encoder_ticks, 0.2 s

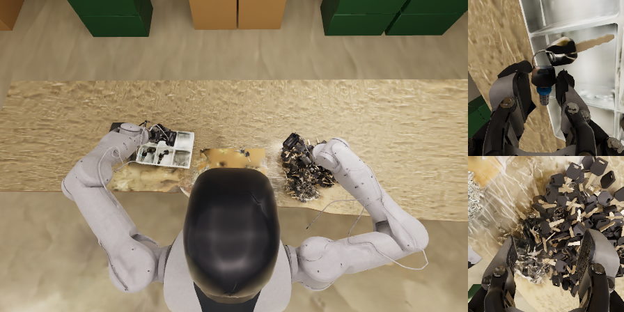R joints -16 -13 18 -111 -11 -14 66, 410 -301 152, 26 26 -93, 75 -66 3, 68. L joints -18 -51 63 -65 61 -10 23, 568 335 69, 44 -36 -82, -79 27 -54, 24. Camera 68 -20 1160, 33 1 -94, 0 -100 -1
1869,1900,2250,787,1926,1888,2798,68,1838,1464,2769,1309,2741,1929,2312,24

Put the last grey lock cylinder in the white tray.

1869,1900,2250,787,1926,1888,2798,68,1868,1453,2763,1332,2736,1941,2317,0
